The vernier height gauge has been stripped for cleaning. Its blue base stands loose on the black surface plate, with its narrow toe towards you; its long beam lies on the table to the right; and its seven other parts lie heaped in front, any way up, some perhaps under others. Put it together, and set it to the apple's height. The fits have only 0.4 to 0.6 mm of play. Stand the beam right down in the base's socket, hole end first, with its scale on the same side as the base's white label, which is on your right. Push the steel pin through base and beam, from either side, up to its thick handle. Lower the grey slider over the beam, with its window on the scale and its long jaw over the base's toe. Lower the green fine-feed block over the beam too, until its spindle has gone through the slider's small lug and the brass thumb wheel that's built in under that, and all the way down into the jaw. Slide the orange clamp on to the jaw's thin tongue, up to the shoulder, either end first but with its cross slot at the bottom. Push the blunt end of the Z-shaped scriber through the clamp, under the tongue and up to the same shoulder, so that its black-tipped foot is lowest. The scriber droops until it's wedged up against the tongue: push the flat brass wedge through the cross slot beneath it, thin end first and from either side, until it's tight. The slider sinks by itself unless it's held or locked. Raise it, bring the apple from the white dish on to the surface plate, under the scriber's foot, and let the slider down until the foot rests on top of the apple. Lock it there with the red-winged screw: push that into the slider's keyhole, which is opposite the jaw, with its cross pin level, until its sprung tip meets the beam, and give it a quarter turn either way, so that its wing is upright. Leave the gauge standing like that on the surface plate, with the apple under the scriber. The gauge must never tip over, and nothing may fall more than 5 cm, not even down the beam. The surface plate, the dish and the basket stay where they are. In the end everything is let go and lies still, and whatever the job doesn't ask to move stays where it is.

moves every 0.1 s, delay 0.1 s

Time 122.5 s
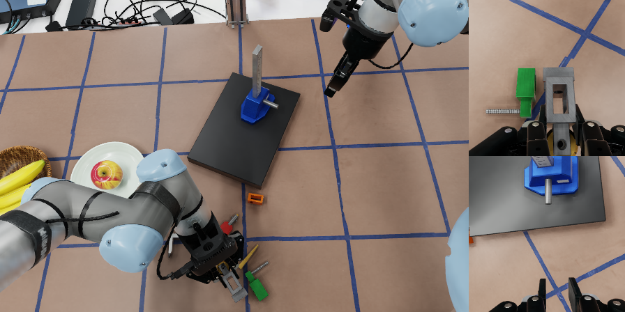C565 R546658365473595485545526585025 L488686264534579449417500444027

hold
hold
hold
hold
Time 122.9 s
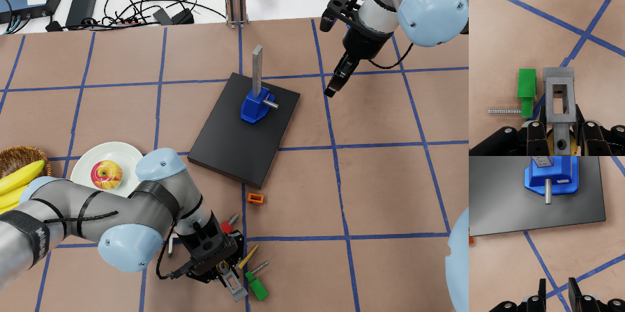C565 R546658365473595485545526585025 L488686264534579450417500444027

hold
L500501502
L501499508500497502490
L502496516501494504490
L504492527502490506490
L506487539503486508490
L508482550504482511490
L509477560505478512490
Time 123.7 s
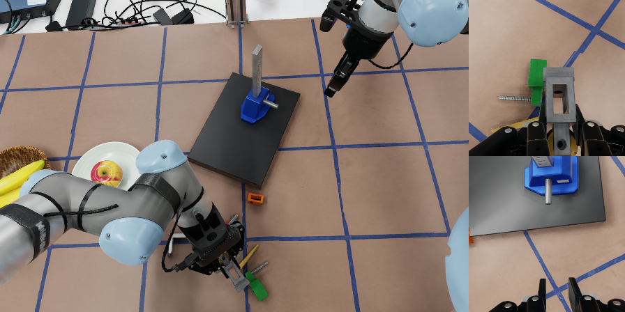C565 R546658365473595485545526585025 L489684270533582453421497438027

L510472569506474514490
L512466575507471514490
L513460581507467514490
L514454585508464513490
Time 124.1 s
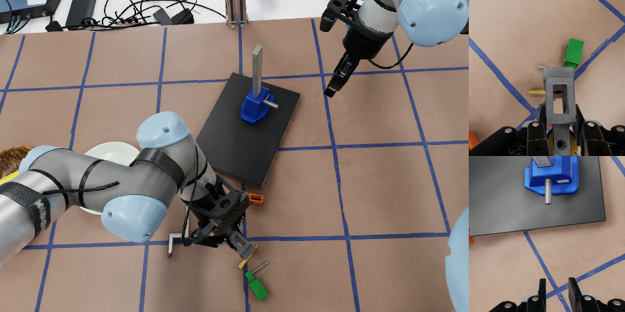C565 R546658365473595485545526585025 L491677286532587464436492424027

L514448588508461512490
L515443589509459510490
L515439589509458509490
L514435587509457507490
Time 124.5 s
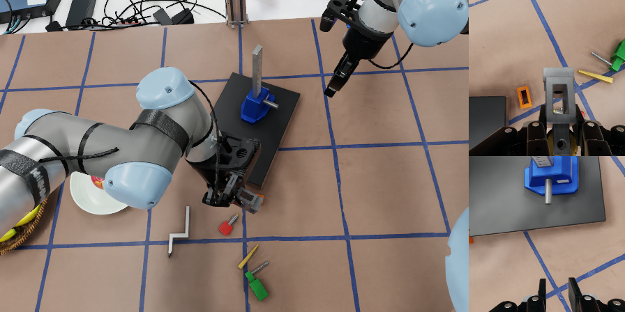C565 R546658365473595485545526585025 L494666307532593480464493407027

L514432584509456504490
L513430580509457502490
L512429575509458500490
L511430569509460498490
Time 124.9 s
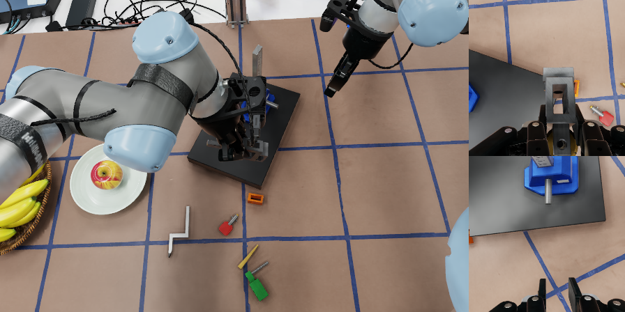C565 R546658365473595485545526585025 L497650328531595499499499400027

L510433562508463496490
L508437555507466495490
L507443547506470495490
L506450539505474495490
